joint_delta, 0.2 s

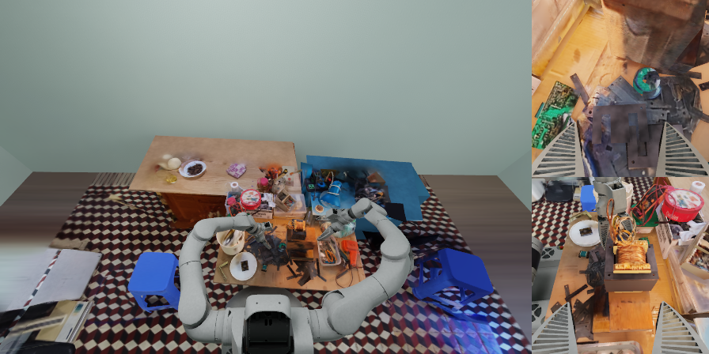R joints 71 -62 -156 -73 59 16 66, 501 -321 299, 4 57 -82, 100 -9 -2, 119. L joints -39 20 127 -79 -81 30 -14, 532 -19 92, 12 -35 -93, -95 -31 0, 113. Camera -69 18 1460, 65 -2 -76, -1 -100 2

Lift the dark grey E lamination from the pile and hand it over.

R500500500500500500500501 L506500501504499500504501
